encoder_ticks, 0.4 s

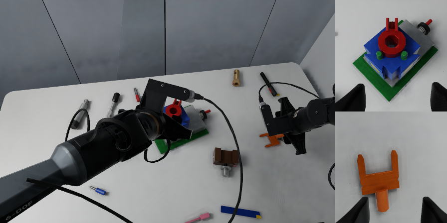R joints -6 95 -41 -5 22 -94, 312 -344 75, 31 -4 -95, 95 6 31, 45. L joints -50 90 -63 31 32 -45, 305 20 228, 56 -31 -77, -46 -89 1, 59. Camera 10 48 710, 55 -8 -83, -14 -99 0
1985,3134,1584,1992,2298,973,45,1475,3071,1333,2397,2410,1533,59

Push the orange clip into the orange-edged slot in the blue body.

1954,3151,1565,1954,2334,948,44,1475,3071,1333,2397,2410,1533,58
